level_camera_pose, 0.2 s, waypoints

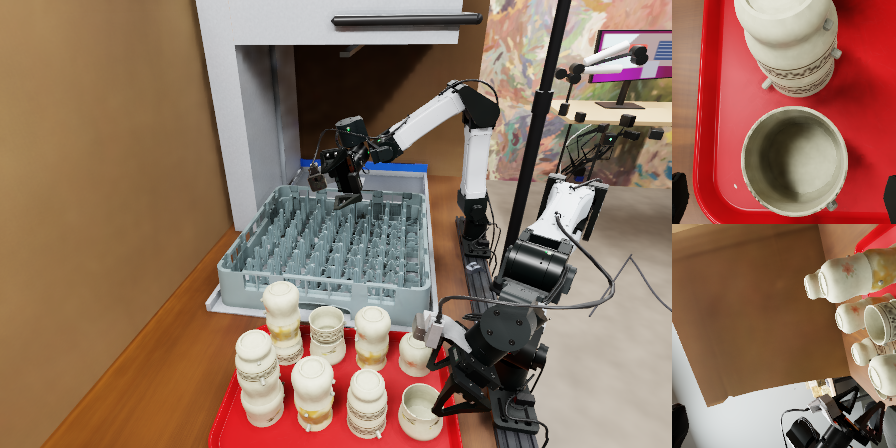R -15 358 792, -37 12 -92, 28 96 1, 94. L 151 517 393, -60 80 -6, 13 18 97, 94. Camera 624, -1 49 87, 100 2 0
R496590448463512408528596501094 L538629348440580494513518597094

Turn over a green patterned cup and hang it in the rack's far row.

R497587447466511407527596501094 L537626347437577492514521597094
